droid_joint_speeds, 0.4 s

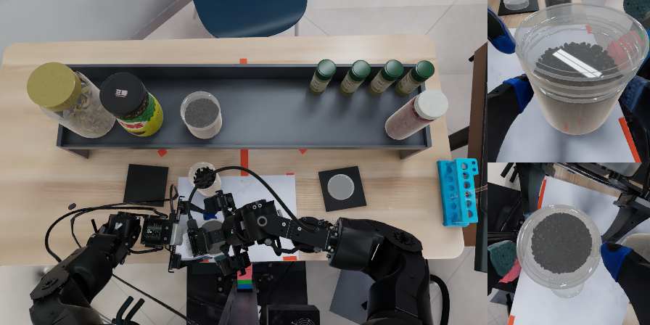R joints 34 23 -78 101 33 32 -55, 144 67 111, -13 50 -85, 97 26 1, 79. L joints -17 -36 65 44 24 -34 -73, 145 72 60, -13 -96 -25, -99 13 1, 77. Camera 153 -7 848, 20 0 -98, -3 -100 -1

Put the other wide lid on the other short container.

[-0.38, 0.02, 0.19, 0.22, -0.22, -0.59, -0.19, 0.32, 0.56, -0.19, -0.30, 0.48, -0.67, 0.32, 0.56, 0.35]
